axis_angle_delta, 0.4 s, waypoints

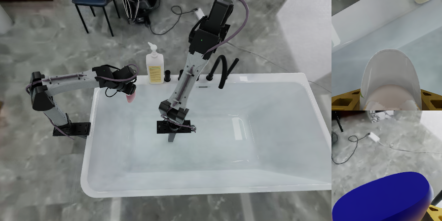R 302 -463 927, 82 -35 -45, -40 -92 -2, 53. L 208 -51 609, 40 -15 -90, -46 -89 -6, 39. Camera -235 -241 1383, 35 -2 -94, -3 -100 1

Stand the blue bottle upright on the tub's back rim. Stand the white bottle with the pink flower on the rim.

right position: -1.3 10.6 -2.6; rotation: -0.99 0.07 -0.14 1.3; gripper: 1.2
left position: 9.5 1.0 7.5; rotation: -0.34 -0.08 -0.94 10.7; gripper: 0.0
